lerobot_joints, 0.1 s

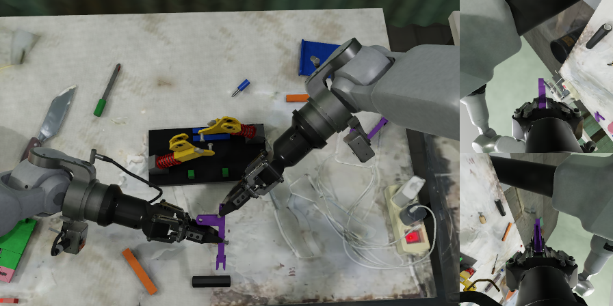R joints 59 62 -126 95 -66 18 72, 309 -8 246, -53 75 -40, -55 6 84, 33. L joints 146 34 -75 -106 75 -12 -58, 268 5 218, -30 -94 -14, 55 -5 -83, 18. Camera 119 -7 996, 35 -2 -94, -5 -100 0
{"right_j1.pos": 58.6, "right_j2.pos": 61.6, "right_j3.pos": -126.0, "right_j4.pos": 94.7, "right_j5.pos": -66.0, "right_j6.pos": 18.4, "right_j7.pos": 71.5, "right_grip.pos": 37, "left_j1.pos": 146.2, "left_j2.pos": 33.9, "left_j3.pos": -74.9, "left_j4.pos": -106.4, "left_j5.pos": 75.2, "left_j6.pos": -11.6, "left_j7.pos": -58.5, "left_grip.pos": 20}

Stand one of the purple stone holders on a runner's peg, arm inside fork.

{"right_j1.pos": 58.1, "right_j2.pos": 61.0, "right_j3.pos": -125.3, "right_j4.pos": 94.9, "right_j5.pos": -66.5, "right_j6.pos": 18.2, "right_j7.pos": 71.0, "right_grip.pos": 0, "left_j1.pos": 146.2, "left_j2.pos": 33.9, "left_j3.pos": -74.9, "left_j4.pos": -106.3, "left_j5.pos": 75.2, "left_j6.pos": -11.6, "left_j7.pos": -58.5, "left_grip.pos": 0}
